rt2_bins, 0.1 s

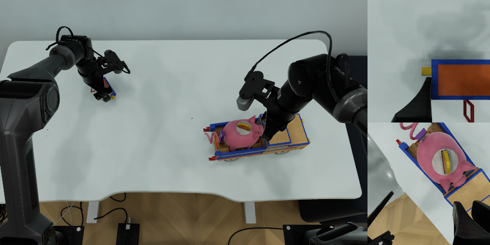R 269 -207 233, 3 1 -100, 84 -54 2, 17. L 474 270 45, 5 -4 -100, -83 -56 -2, 81. Camera -3 6 854, 40 -1 -92, 0 -100 1

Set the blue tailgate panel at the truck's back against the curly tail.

0 124 119 124 128 128 119 210 124 117 129 128 128 132 154
